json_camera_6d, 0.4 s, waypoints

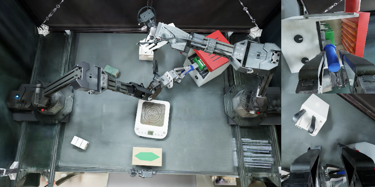R 80 -217 890, 6 -8 100, 86 -50 -9, 29. L 220 -111 946, 82 -56 10, -5 -24 -97, 26. Camera 990, 0 -30 -95
{"right": {"position": [0.080, -0.217, 0.890], "rotation": [-0.505, -0.862, -0.038, 0.861, -0.501, -0.087], "gripper": 0.029}, "left": {"position": [0.220, -0.111, 0.946], "rotation": [-0.563, -0.795, 0.226, -0.048, -0.242, -0.969], "gripper": 0.026}}

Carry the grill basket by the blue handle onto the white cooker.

{"right": {"position": [0.041, -0.217, 0.900], "rotation": [-0.039, -0.972, -0.232, 0.998, -0.026, -0.056], "gripper": 0.019}, "left": {"position": [0.222, -0.110, 0.949], "rotation": [-0.561, -0.794, 0.235, -0.052, -0.250, -0.967], "gripper": 0.053}}
